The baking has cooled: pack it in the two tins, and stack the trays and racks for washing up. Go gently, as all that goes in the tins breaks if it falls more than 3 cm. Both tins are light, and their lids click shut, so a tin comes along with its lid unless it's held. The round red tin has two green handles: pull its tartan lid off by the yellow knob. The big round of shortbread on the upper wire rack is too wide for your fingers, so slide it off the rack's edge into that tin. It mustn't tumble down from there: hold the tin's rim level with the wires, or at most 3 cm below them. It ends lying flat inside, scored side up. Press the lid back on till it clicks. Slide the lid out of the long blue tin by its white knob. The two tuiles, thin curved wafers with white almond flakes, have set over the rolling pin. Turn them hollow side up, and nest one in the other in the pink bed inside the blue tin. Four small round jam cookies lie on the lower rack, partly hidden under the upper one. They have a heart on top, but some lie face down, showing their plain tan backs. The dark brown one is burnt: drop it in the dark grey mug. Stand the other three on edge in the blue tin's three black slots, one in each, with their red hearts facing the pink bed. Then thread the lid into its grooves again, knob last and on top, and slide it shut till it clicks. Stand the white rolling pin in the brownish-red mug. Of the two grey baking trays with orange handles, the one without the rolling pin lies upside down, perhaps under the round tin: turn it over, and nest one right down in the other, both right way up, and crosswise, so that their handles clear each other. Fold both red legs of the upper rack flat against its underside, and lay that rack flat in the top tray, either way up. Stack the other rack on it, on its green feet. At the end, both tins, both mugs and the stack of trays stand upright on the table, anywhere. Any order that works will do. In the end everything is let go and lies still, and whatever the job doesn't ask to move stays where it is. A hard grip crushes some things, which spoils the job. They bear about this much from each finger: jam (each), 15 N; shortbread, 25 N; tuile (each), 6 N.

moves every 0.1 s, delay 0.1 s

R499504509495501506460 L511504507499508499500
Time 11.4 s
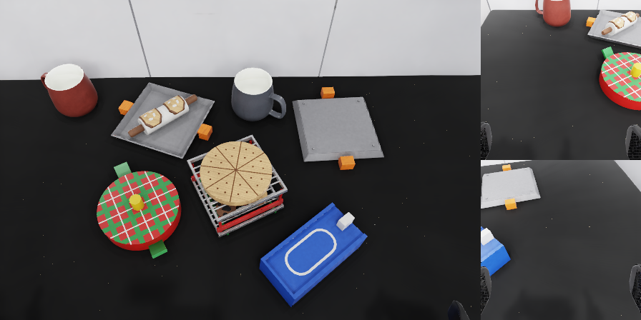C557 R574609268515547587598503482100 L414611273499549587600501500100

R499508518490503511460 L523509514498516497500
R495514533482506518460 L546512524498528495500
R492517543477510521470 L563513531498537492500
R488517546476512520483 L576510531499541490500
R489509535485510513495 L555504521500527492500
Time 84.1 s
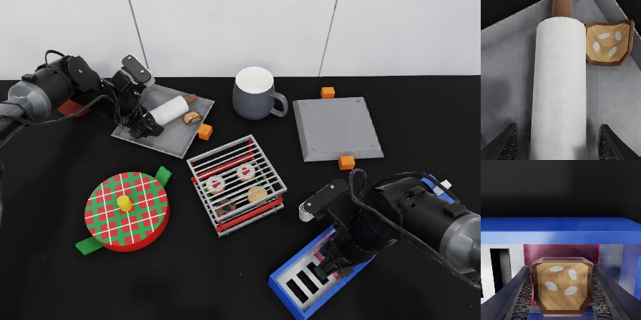C557 R541651300491599509579501562040 L454651373539586532563500422058

hold
R500500500500500500505 L500501500499500500468
R500500500500500500505 L500500500499500500468
L500500499500500500482
L500500499500500500489
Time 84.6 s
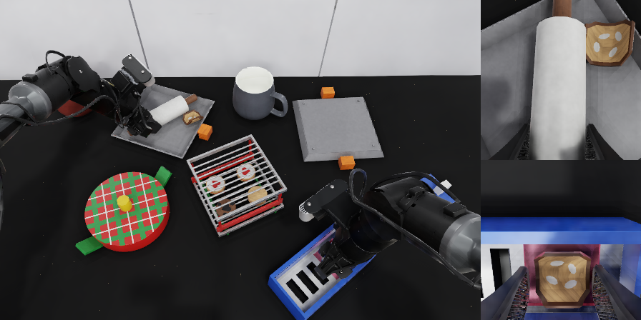C557 R541651300491599509579501562044 L454651373539586532563500422038

L500500500500500500489
L500500500500500500489
L500489499
L500479499
L496470497501502504490
L492462498503503508490
R500492500 L483455497508509518490
R500484500 L475452495511514527490
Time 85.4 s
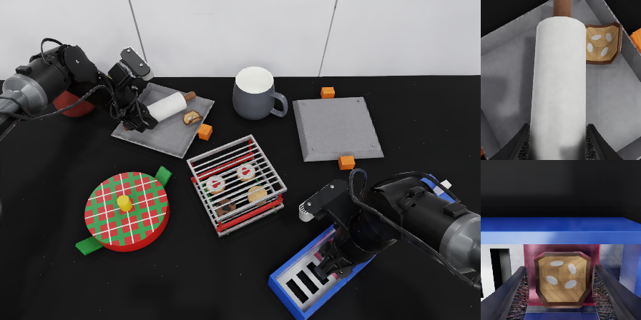C557 R541651300491599509579501562044 L453645372535589530560504420038

R500477500 L467451495513519534490
R500471500 L462451496514521537490
R501470500 L460452498514523539490
R501471500 L459452500514523540490
R502475509503502501500 L459452503514523540490
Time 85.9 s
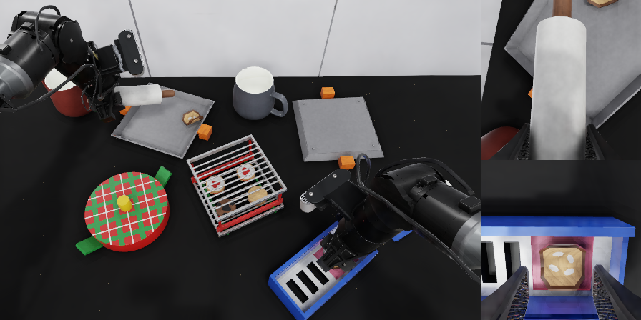C557 R540643300490599509578502562044 L440629370503592540524538411038

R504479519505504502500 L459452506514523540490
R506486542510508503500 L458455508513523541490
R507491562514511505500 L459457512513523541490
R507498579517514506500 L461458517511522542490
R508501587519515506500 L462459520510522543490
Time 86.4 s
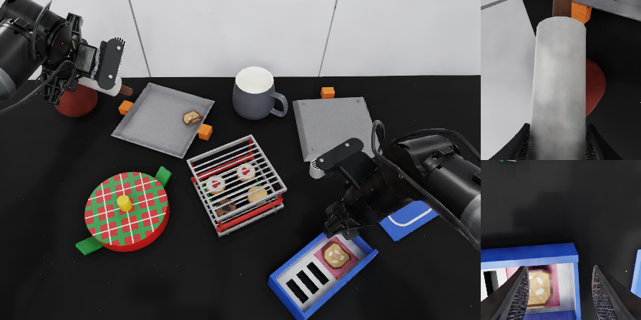C557 R543638314488597520584499554044 L424613373474578557469549419038

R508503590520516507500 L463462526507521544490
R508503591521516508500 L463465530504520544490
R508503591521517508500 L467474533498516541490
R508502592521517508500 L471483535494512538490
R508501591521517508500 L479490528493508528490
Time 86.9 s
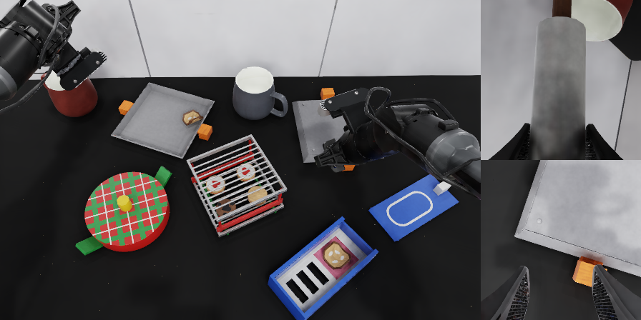C557 R547644354488586549595495532044 L411603387455554571423518438038

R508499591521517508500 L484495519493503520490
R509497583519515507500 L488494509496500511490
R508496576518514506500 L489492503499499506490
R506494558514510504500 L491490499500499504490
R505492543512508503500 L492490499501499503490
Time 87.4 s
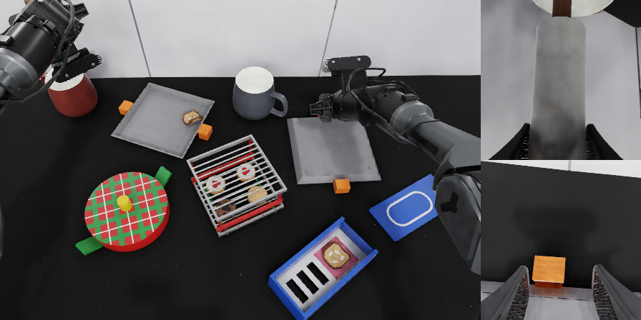C557 R550647384493573568599499511044 L410605392451552570419501441038

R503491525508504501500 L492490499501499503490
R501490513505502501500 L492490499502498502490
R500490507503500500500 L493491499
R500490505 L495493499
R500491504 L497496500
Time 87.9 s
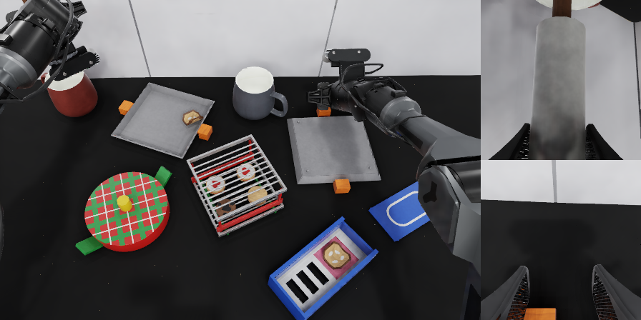C557 R551648391495569573600500506044 L409603392449551570419500441038

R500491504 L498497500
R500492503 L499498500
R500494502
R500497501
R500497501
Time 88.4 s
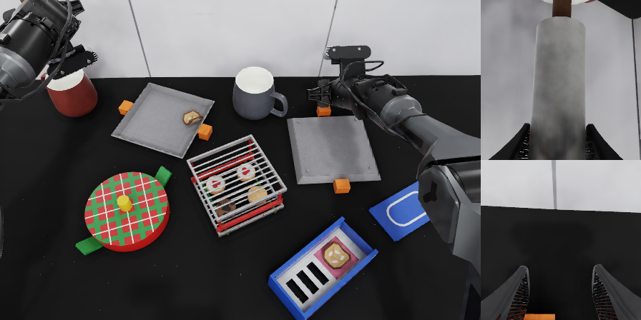C557 R551647392495568574600500507044 L408602392449550570420500441038

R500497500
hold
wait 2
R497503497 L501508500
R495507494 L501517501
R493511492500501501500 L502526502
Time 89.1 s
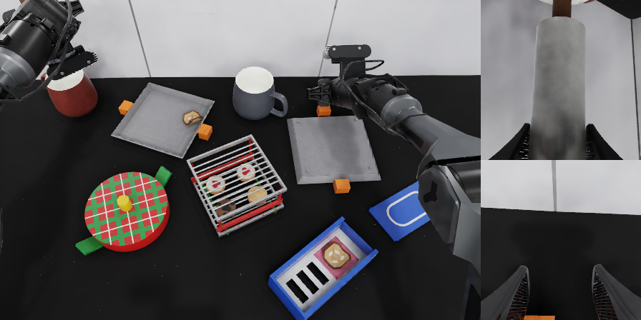C557 R551646393495567574600500507044 L408603391448550569420500440038

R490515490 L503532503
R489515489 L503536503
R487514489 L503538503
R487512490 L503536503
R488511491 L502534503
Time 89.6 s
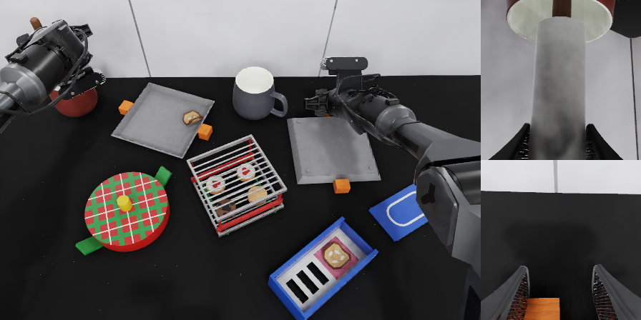C557 R550651389497567574600500504044 L408615391448549569420500440038

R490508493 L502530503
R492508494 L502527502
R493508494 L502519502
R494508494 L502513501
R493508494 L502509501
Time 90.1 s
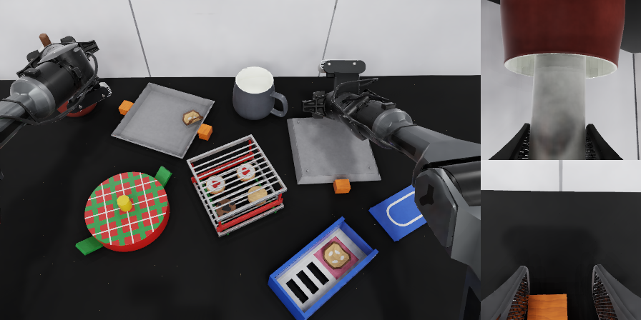C557 R549651389497566575600501504044 L408623392448549570420501440038

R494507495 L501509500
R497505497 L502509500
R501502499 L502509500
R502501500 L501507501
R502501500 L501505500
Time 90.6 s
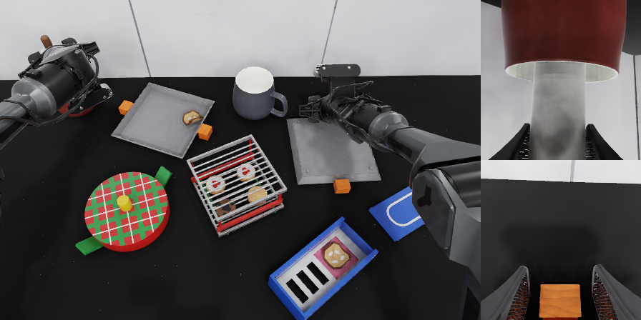C557 R547653387496567574600500506044 L408624392448549570420501440038

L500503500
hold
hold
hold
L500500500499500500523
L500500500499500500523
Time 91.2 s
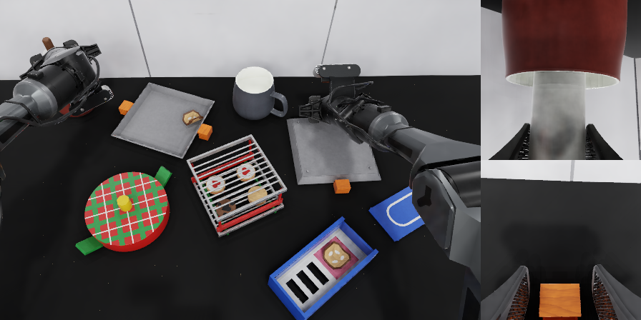C557 R547653387496567574600500506044 L408625392448550570420500440041

L500500500499500500515
hold
L504497494
L508493489
L509492487
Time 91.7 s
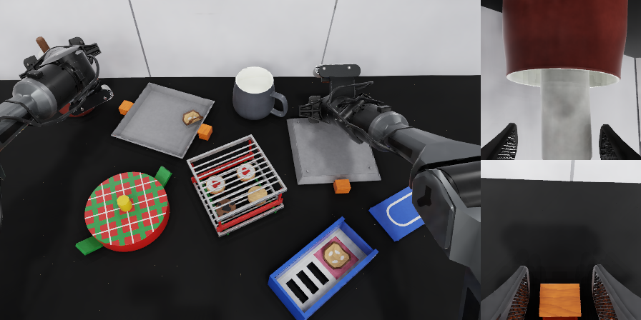C557 R547653387496567574600500506044 L408624391449550570420500441059

L511491486
L511494487
L509495488
L508496488
L508496488
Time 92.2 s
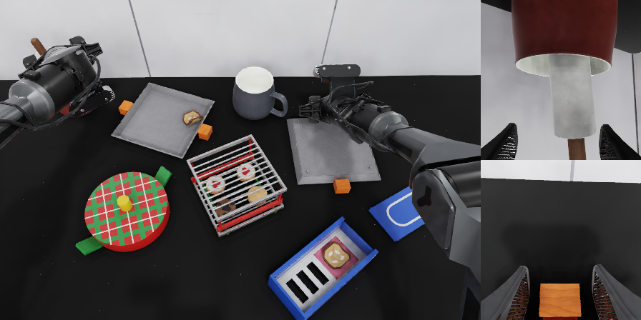C557 R547653387496567574600500506044 L411621388449550570419500442059

L508496489
L508496489
L508497489500499498500
L509498489500498497500
L510500490500497496500
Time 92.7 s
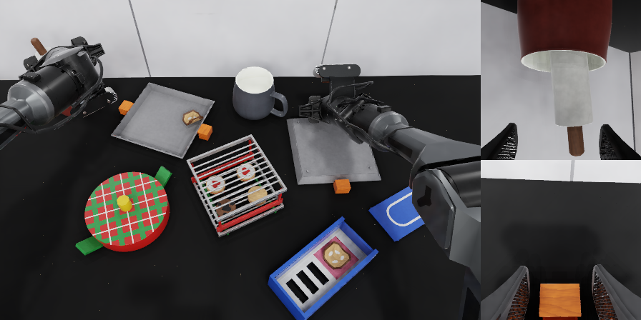C557 R547653387496567574600500506044 L414619385449550570419501441059

L511502491499497494500
L513504492499496492500
L514504492500496490500
L522507493500493482500
L528512493499490476500
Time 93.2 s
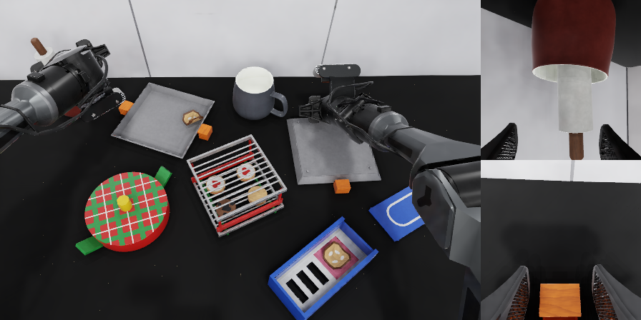C557 R547653387496567574600500506044 L417620382451555568422507438059

L536517493498486467500
L542524493496484462500
L544527493494482460500
L545527493493482459500
L545525492491481459500
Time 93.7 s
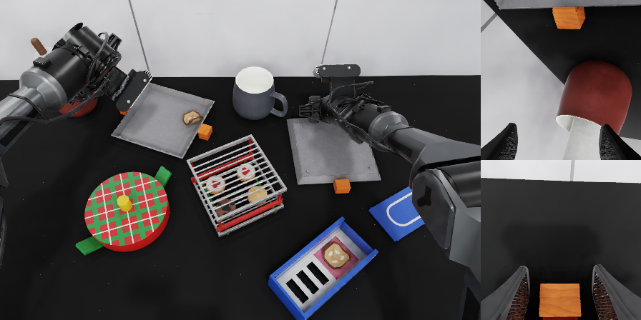C557 R547653387496567574600500506044 L431626381469576557448537423059

L544523493491481459500
L543521493490480459500
L542520494489480459500
L542518494488479459500
L542516494487479459500
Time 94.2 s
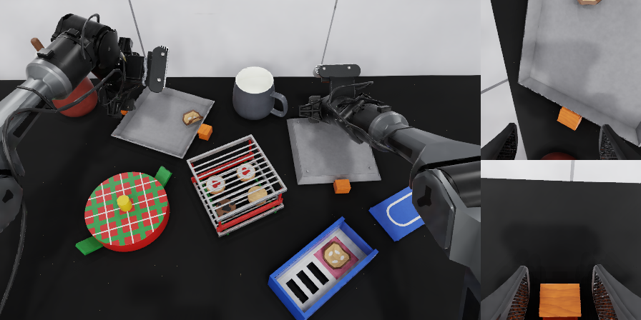C557 R547653387496567574600500506044 L448635378503590543494543410059

L543514495486479460500
L543511496486479461500
L540508499487480464500
L536506500488481468500
L527506500490485476500
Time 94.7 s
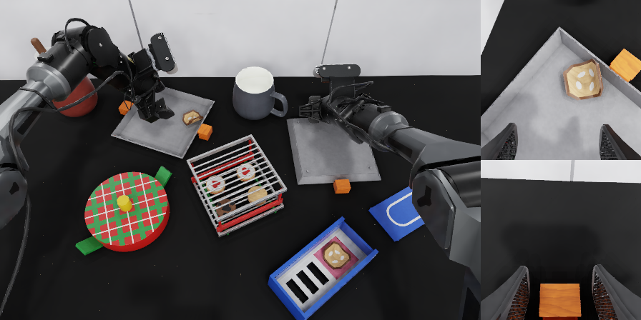C557 R547653387496567574600500506044 L464640377538587532538518409059

L520506500491489482500
L512505500494493489500
L507504499496496494500
L503502500498498497500
L502502500499498498500
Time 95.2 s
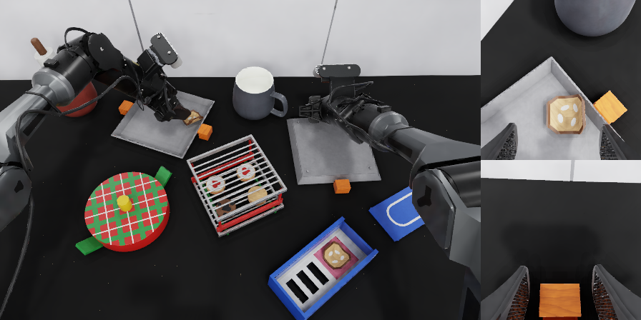C557 R547653387496567574600500506044 L470641376549582530549502413059

L502502499499498498500
L502502499
L502501499
hold
hold
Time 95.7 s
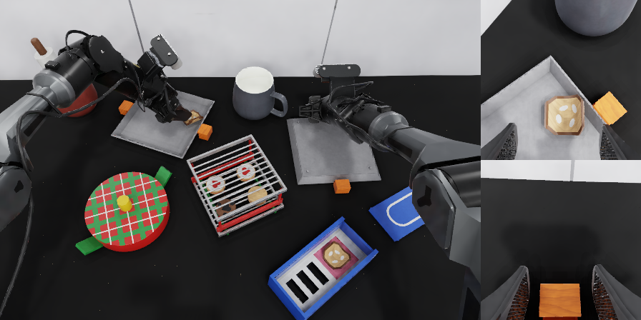C557 R547653387496567574600500506044 L470642376550581530551501414059

hold
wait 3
L504506503
L509513506
L512519509
L516522509
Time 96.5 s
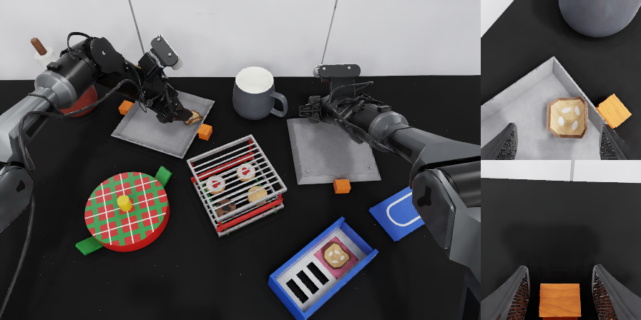C557 R547653387496567574600500506044 L471644377550581531552501414059

L513517509
L508511509
L501506510
L497504510
L494505509
